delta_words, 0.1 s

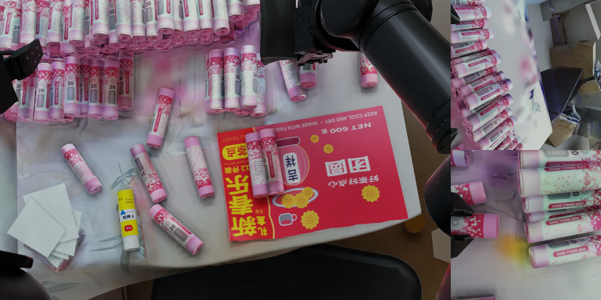R -76 815 383, -13 96 26, 99 14 -1, 18. L -508 593 355, 27 58 77, 95 0 -33, 105. Camera 852, -26 94 23, 96 27 0

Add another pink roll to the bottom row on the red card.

R up 16 tipaway 0 close 4
